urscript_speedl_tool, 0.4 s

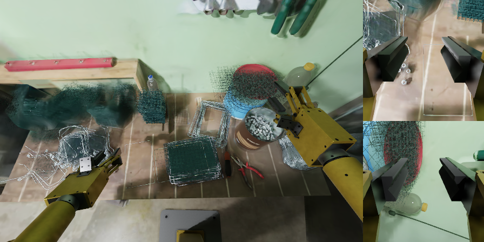R 277 377 266, 0 39 92, -3 -92 39, 41. L -256 510 115, -10 78 62, 99 0 17, 42. Camera 663, -2 91 42, 100 2 0

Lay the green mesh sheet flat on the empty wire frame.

speedl(in_tool([0.026, -0.031, -0.046, -0.16, -0.21, 0.05]), a=5) # right
rq_move(133) # right
speedl(in_tool([0.000, 0.000, 0.000, 0.00, 0.00, 0.00]), a=5) # left
rq_move(130) # left
